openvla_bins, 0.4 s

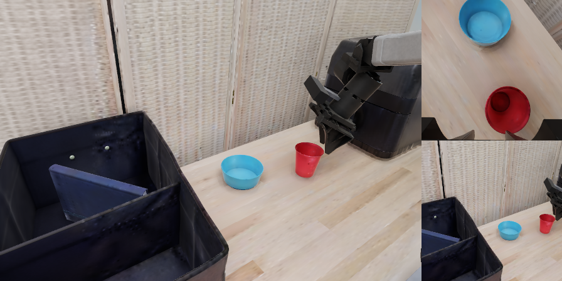R 304 12 737, -47 71 51, 4 -57 82, 42. Camera 491, 2 -86 -50

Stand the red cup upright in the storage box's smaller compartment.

119 144 138 128 128 128 146
